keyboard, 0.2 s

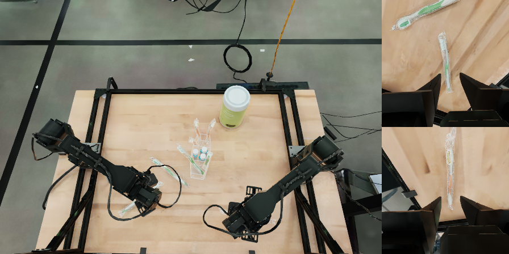R 208 947 71, 17 99 -3, 20 0 98, 34. L -209 946 149, 0 100 0, 53 0 -85, 35. Camera 1035, -2 91 42, 100 2 0

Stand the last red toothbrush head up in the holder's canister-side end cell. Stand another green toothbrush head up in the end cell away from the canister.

R> a1 f1 w1 q1 L> d1 f1
